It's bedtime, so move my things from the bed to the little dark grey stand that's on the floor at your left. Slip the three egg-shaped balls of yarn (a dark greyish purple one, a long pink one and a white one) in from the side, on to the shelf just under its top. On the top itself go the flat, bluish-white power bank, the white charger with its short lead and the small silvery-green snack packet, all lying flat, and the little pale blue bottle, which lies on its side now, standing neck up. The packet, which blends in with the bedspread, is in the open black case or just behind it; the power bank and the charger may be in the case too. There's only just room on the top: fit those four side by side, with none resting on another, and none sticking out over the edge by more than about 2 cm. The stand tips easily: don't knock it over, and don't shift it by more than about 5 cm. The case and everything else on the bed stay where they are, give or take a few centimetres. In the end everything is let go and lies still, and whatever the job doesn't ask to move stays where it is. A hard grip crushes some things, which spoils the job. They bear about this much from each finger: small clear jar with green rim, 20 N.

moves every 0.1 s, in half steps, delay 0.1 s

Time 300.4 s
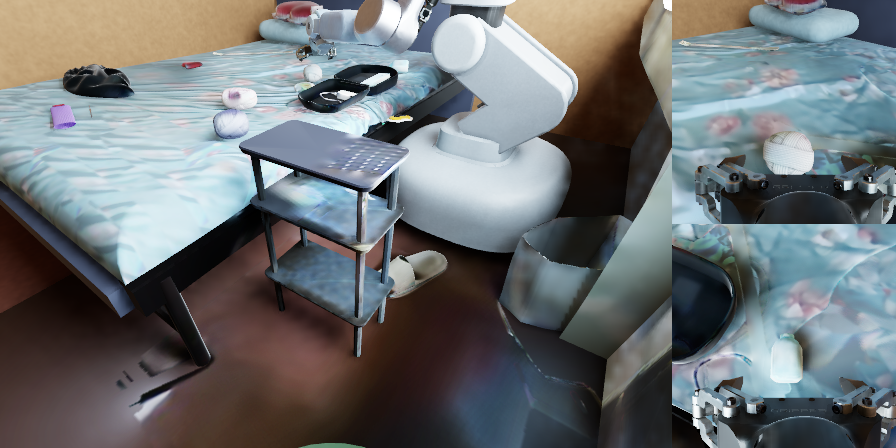C538 R579566658461592508519499598103e674434650 L479580618483549586598501519104e533531473

L487552533498512501500
L484556540497510499500
L490540528499506498500
L491530526498504501500
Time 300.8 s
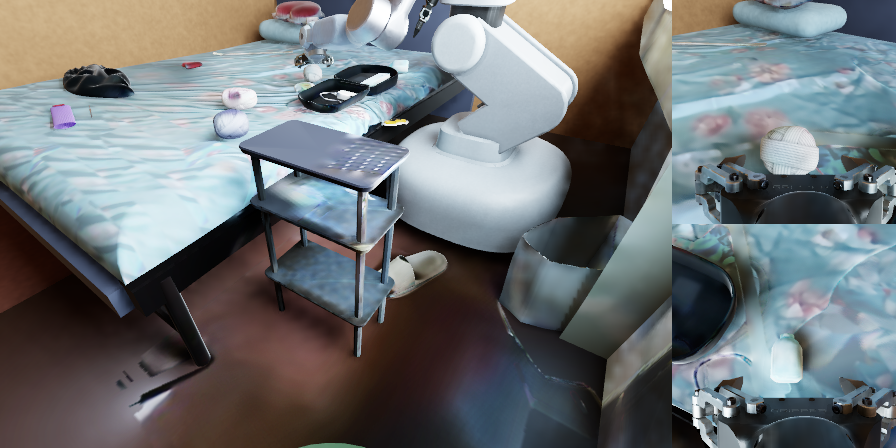C538 R579566658461592508519499598103e674434650 L477588624489549587599501511104e529531481

L493528529
L498524533
L498520526499502498500
L497512514
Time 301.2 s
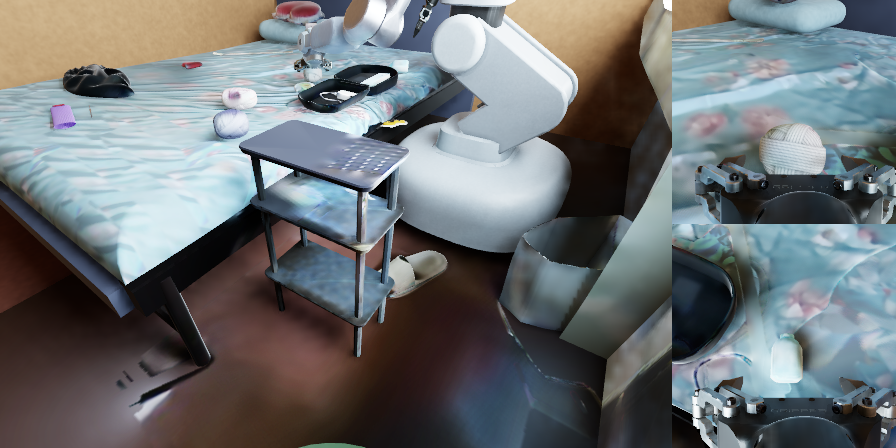C538 R579566658461592508519499598103e674434650 L476593629490549587599502510104e527531487

L497508514
L500510514
L501508516
L499506513
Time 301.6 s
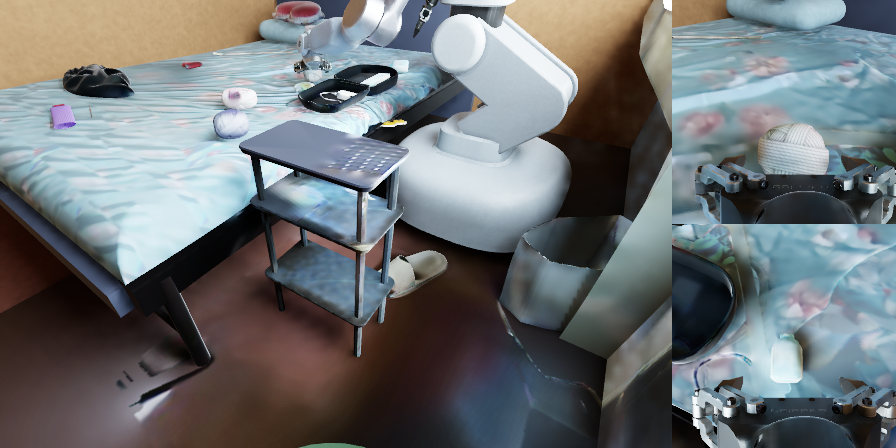C538 R579566658461592508519499598103e674434650 L476595632491549586600502509104e527531491

L499506513
L501508512e487492509
L501508512e485490510
L499506506
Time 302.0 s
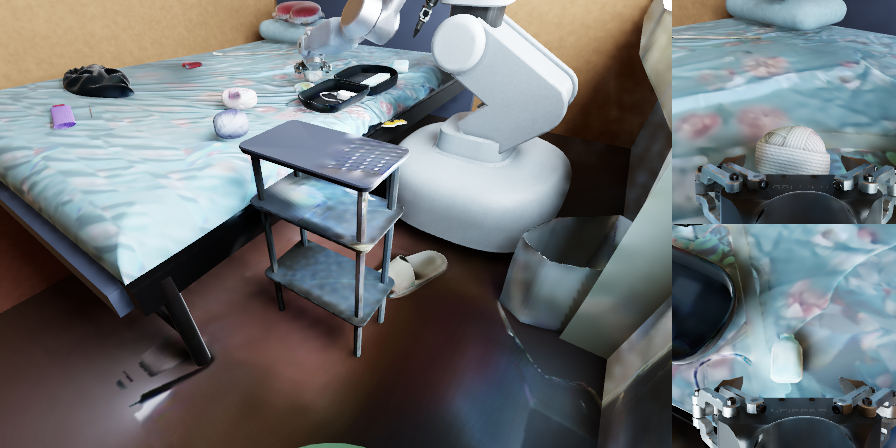C538 R579566658461592508519499598103e674434650 L476596635491549587600501509104e526530494

hold
hold
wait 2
L501500502500500500492
L501500502500500500492
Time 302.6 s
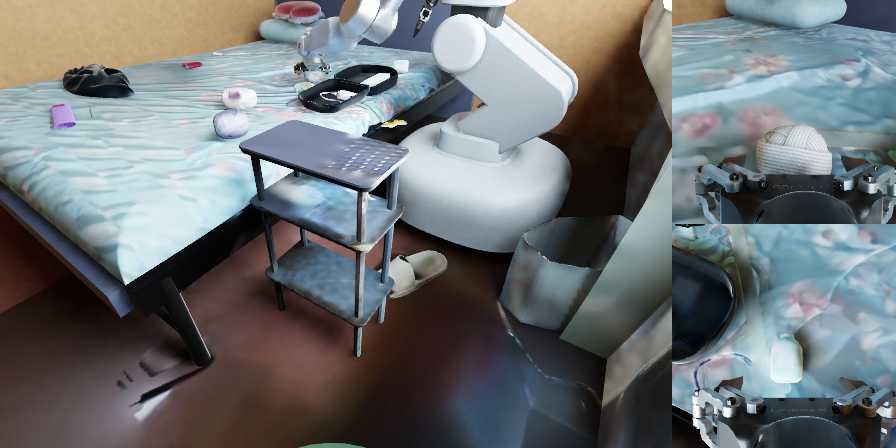C538 R579566658461592508519499598103e674434650 L475597635491550586600502509103e525529494

L500500500500500500484
L500500500500500500484
L500500500500500500484
L500500500500500500484
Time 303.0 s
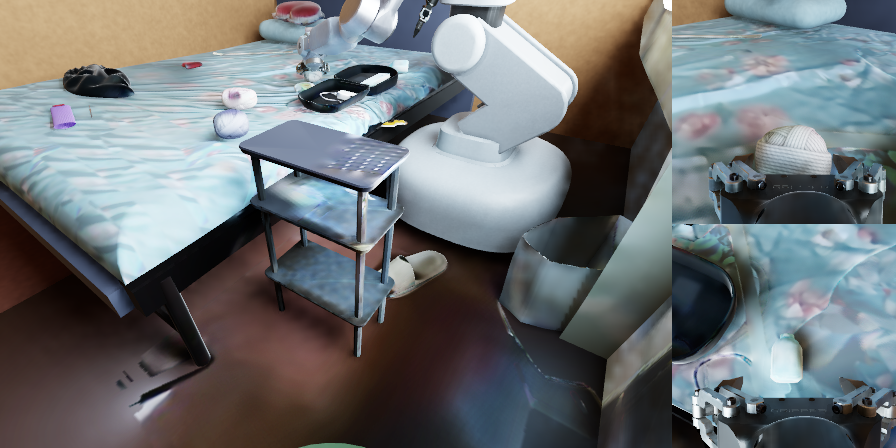C538 R579566658461592508519499598103e674434650 L475597635491550586600502509085e525529494

L500500500500500500484
L500500500500500500484
L500500500500500500484
L500500500500500500484
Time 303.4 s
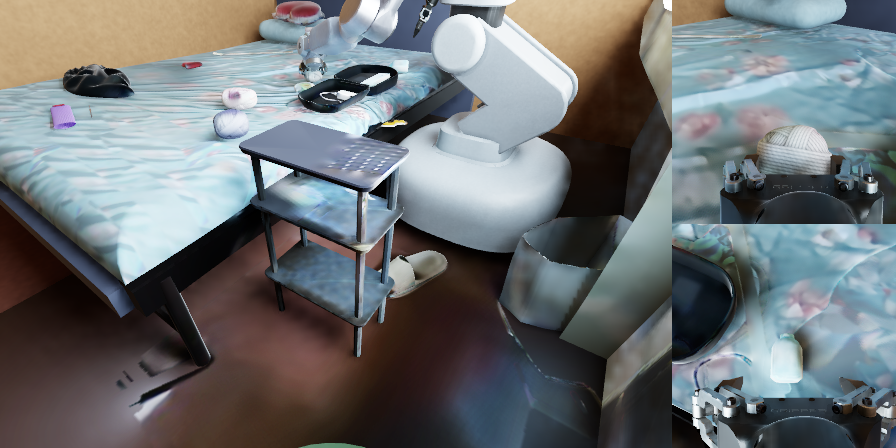C538 R579566658461592508519499598103e674434650 L475597635491550586600502509068e525529494

L500500500500500500484
L500500500500500500492
L500500500500500500492
L500484500500500500492
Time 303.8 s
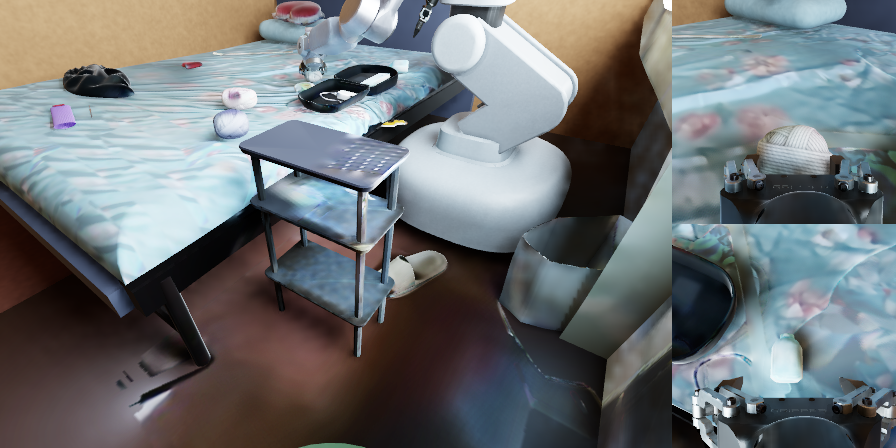C538 R579566658461592508519499598103e674434650 L475597635491550586600502509067e524529494

L500468500
L498432501
L497408499
L498390504
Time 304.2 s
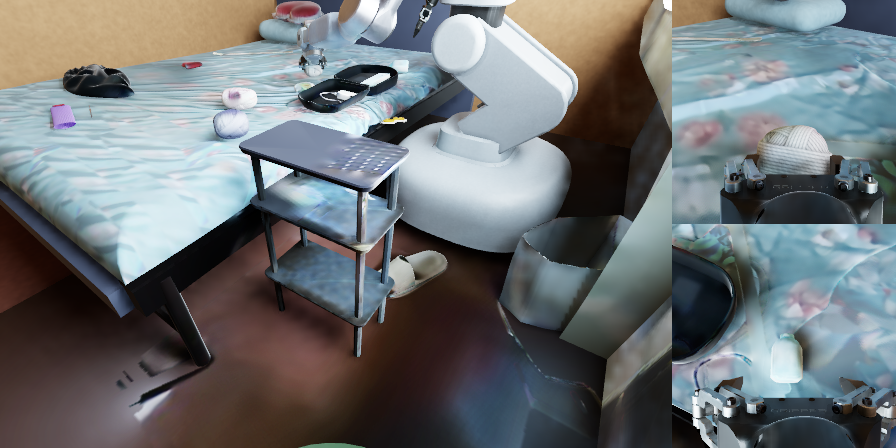C538 R579566658461592508519499598103e674434650 L476589634491551586600501509067e523529491

L501390504
L501392502
L498390501
L497414502
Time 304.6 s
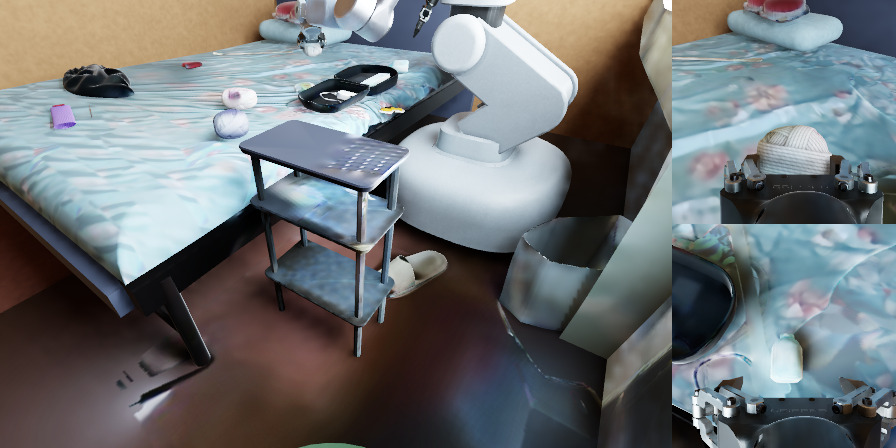C538 R579566658461592508519499598103e674434650 L476569634491551586600501509067e521527487

L498436504e479484490
L498472501e484488491
L500488500
hold
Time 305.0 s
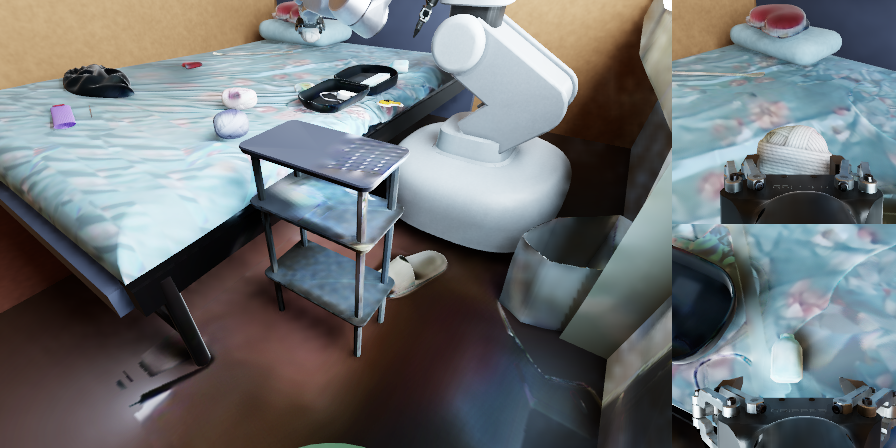C538 R579566658461592508519499598103e674434650 L475559635491549586600502509067e518524485

hold
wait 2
L501500497502498499490e505502497
L501498497506494498490e514510493
L498496494509488496490e527518486
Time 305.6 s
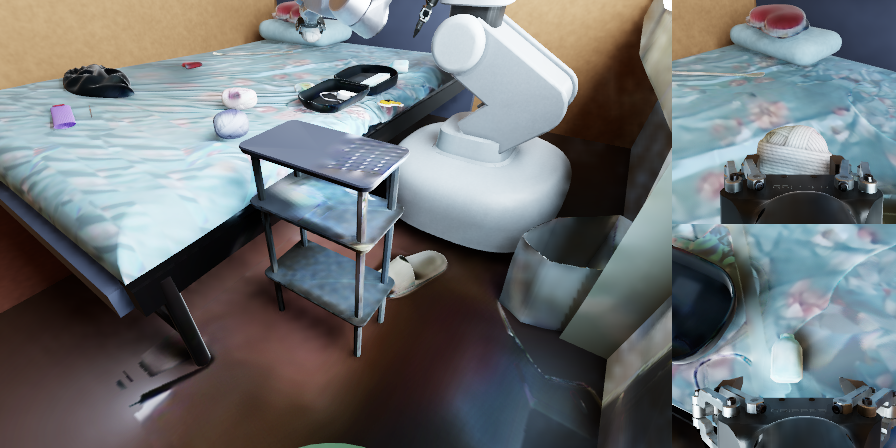C538 R579566658461592508519499598103e674434650 L475559635490549587599501510067e519525484

L497492485513480494490e541526479
L495490475519472492490e558532472
L489492459519466489490e573536465
L479498437520458486490e585536458
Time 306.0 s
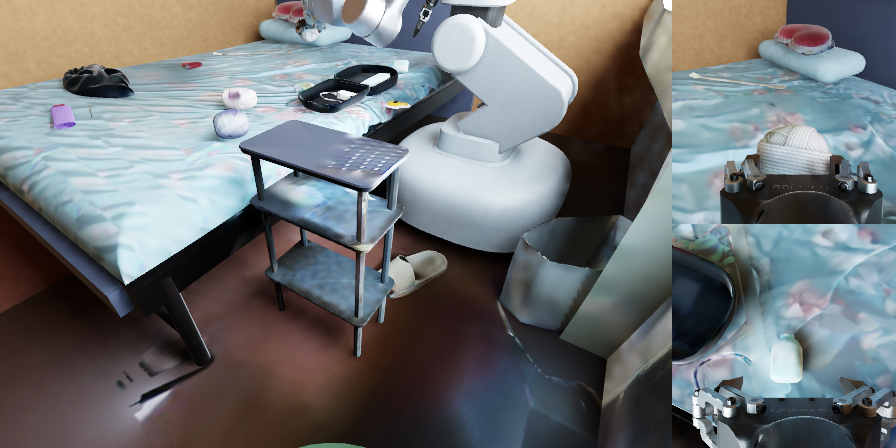C538 R579566658461592508519499598103e674434650 L473557631477541588596495527067e528530480

L469498412519452485490e595534452
L463512382516444481490e606528446
L458520350515438480490e615520441
L462532317509432477490e624510437
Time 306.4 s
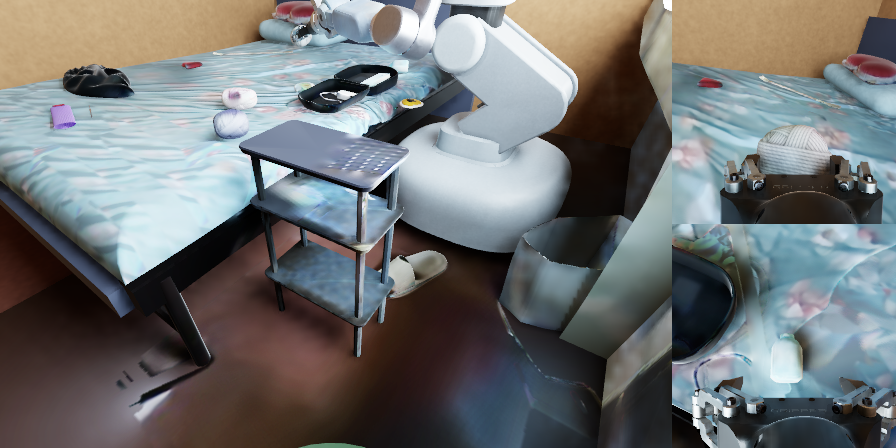C538 R579566658461592508519499598103e674434650 L464558611450534579579480558067e547536470

L468542284503428476490e627498435
L486546260500426476490e629486433
L505554235496426473490e629472431
L530552222492426474490e627460435
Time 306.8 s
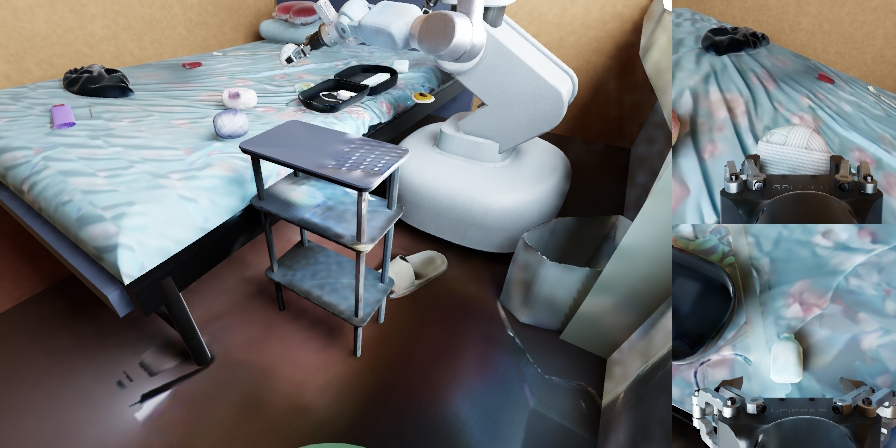C538 R579566658461592508519499598103e674434650 L457568565423545546535469589067e571535457

L554542218487428475490e621448439
L577532227486430476490e614440444
L593516240483434478490e603434449
L608504261483440478490e593430455
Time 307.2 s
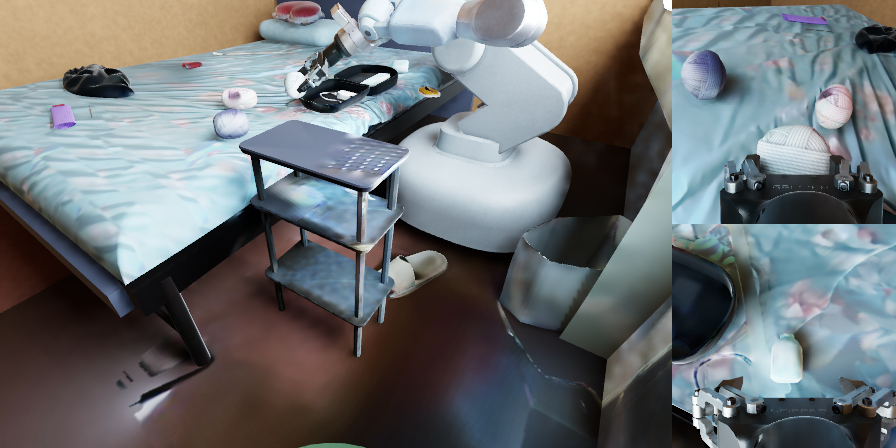C538 R579566658461592508519499598103e674434650 L467577508421561499481477595067e594525446

L613490289484448480490e583430462
L607478317483454482490e571434469
L597472351484460484490e555442477
L582472386487470487490e541452482
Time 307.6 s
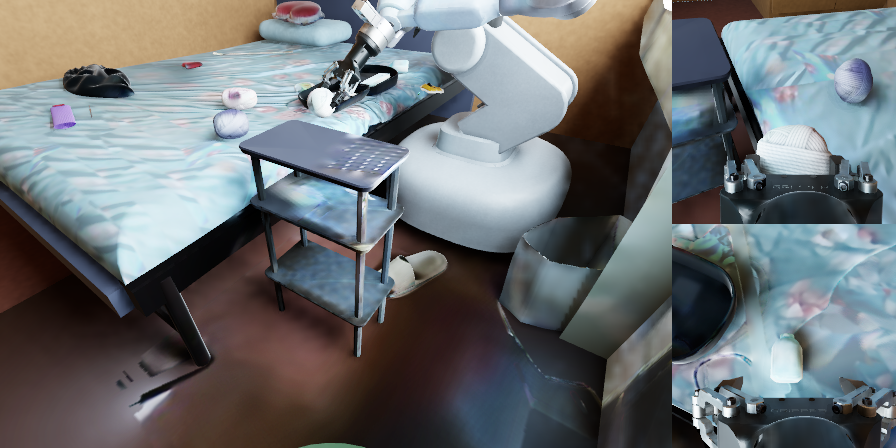C538 R579566658461592508519499598103e674434650 L489576467437570465446493584067e609512438

L561476419490478492490e531462486
L538484452495486496490e519476492
L515494483e509490499
L504498495
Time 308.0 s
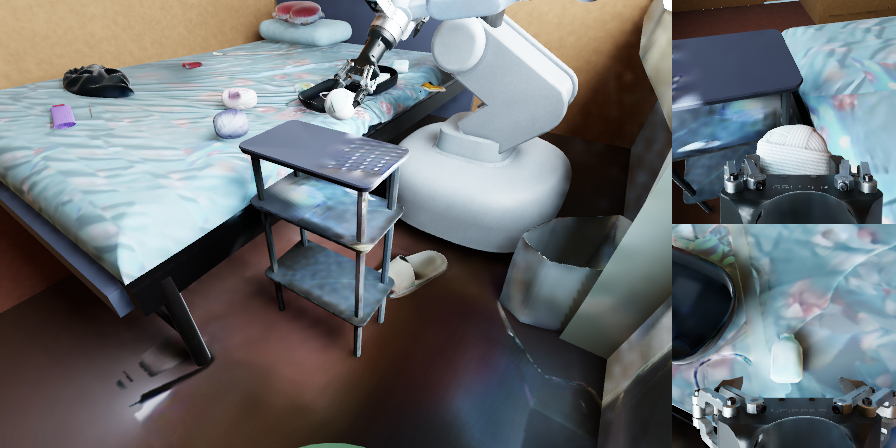C538 R579566658461592508519499598103e674434650 L500573452447570453435501576067e615505436

hold
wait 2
L506512484495494503490
L513526469491490508490
L523546460488486508490e500500500
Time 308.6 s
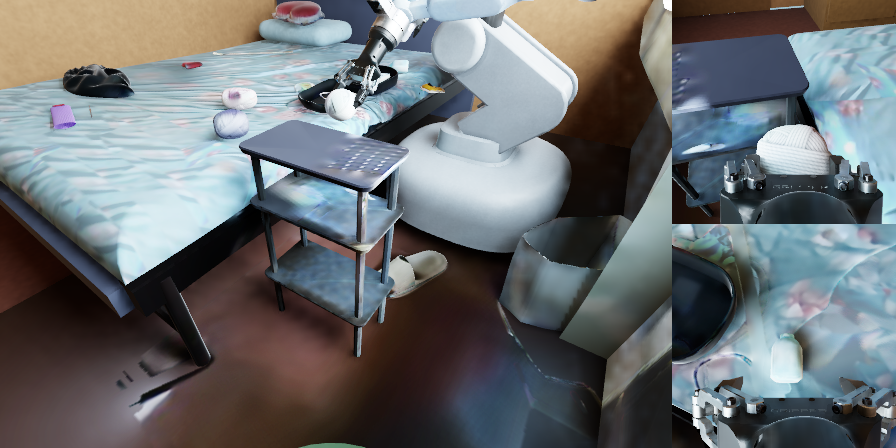C538 R579566658461592508519499598103e674434650 L500573450446568450432501574067e615505436

L528554452487484509490e494504499
L519538468489490505490
L519540468489490505490
L519542458488486511490e492516510
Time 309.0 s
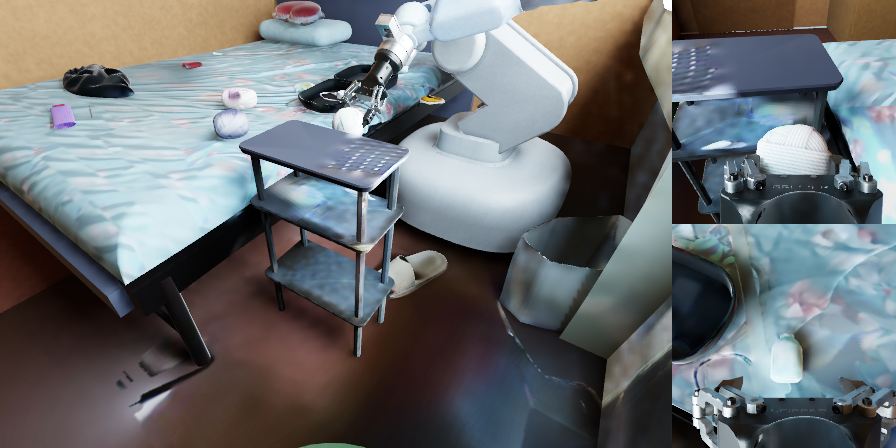C538 R579566658461592508519499598103e674434650 L504580441447559439425502567067e616506437

L519540468492490506490e487510499
L507534461489492505490
L499530445485490510490
L502528457490492507490
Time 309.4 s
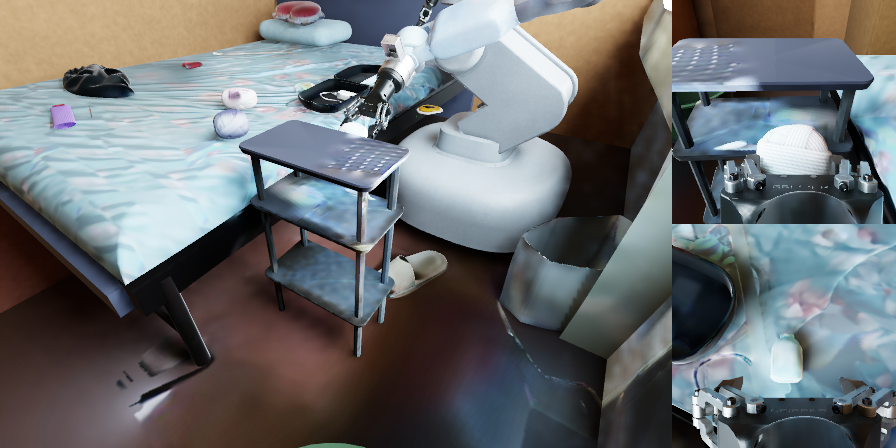C538 R579566658461592508519499598103e674434650 L506586433448551431420501560067e614509439

L493518454491496504490e480506489
L479512441488498508490e475506485
L483510454490500507490
L483508454491500504490
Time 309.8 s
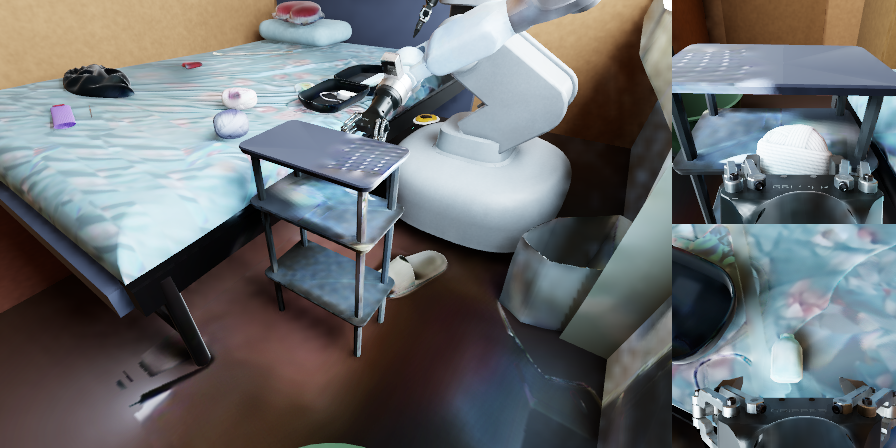C538 R579566658461592508519499598103e674434650 L504590423448543426418501558067e611511438

L470506443490500507490
L477504453492500506490
L480504453492500503490
L472506444492500503490
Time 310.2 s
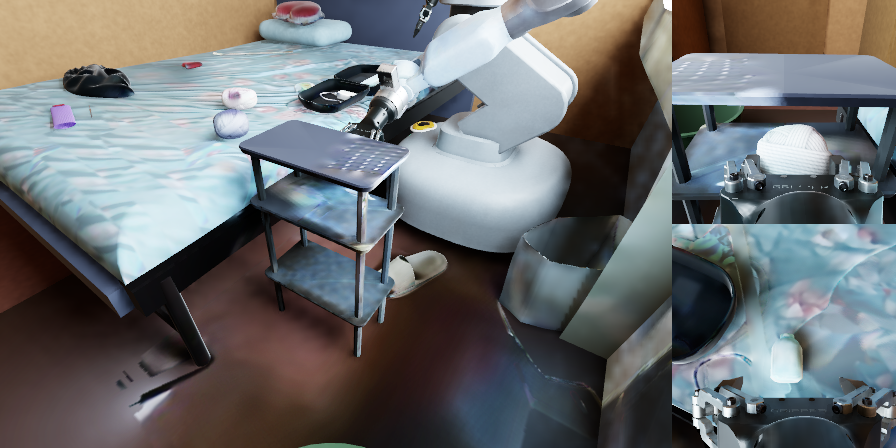C538 R579566658461592508519499598103e674434650 L500591414447537424418501558067e608511437

L476502451495498503490
L477502453497500502490
L473504446495500503490
L478498450494500502490e489508502
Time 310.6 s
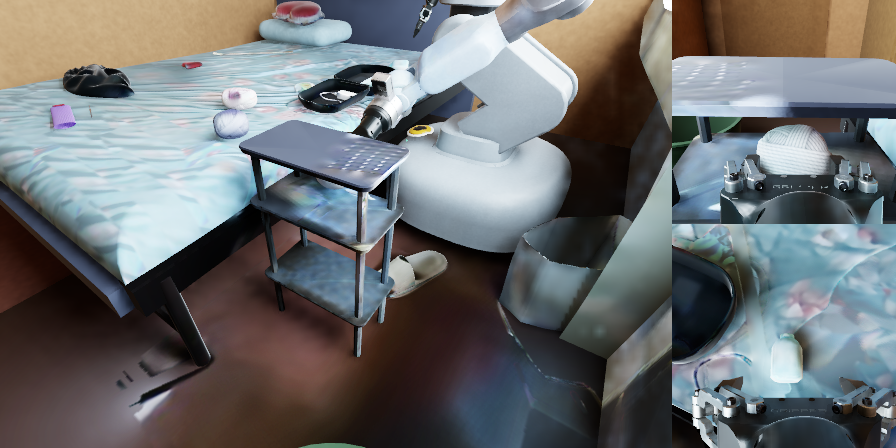C538 R579566658461592508519499598103e674434650 L495591405446534423418501558067e605512435

L482502459496500501490e495510506
L484504462497498502490
L483504461
L483502468497500502490
